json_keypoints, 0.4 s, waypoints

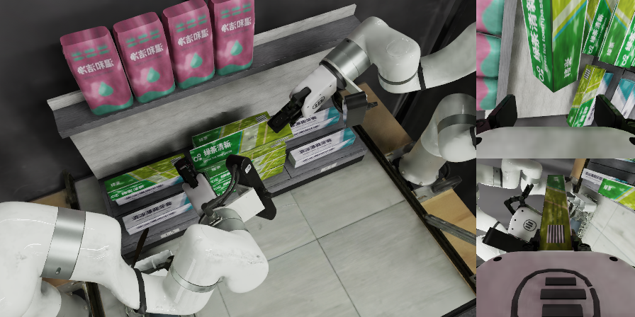R 88 -64 394, -21 88 -43, 26 -37 -89, 34. L 82 140 331, 91 4 -41, -39 -25 -89, 88. Camera -322 210 1070, 47 -21 -86, -40 -92 1
{"right": {"points": [112.8, -169.3, 444.8, 80.8, -53.7, 417.6, 94.6, -73.7, 369.5]}, "left": {"points": [-27.1, 135.4, 380.4, 61.4, 126.7, 283.4, 103.3, 153.2, 379.4]}}

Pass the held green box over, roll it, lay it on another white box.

{"right": {"points": [92.2, -145.3, 498.4, 60.5, -30.2, 473.4, 62.1, -46.7, 433.3]}, "left": {"points": [-93.4, 71.4, 410.7, 23.5, 54.8, 359.4, 29.1, 89.7, 445.8]}}
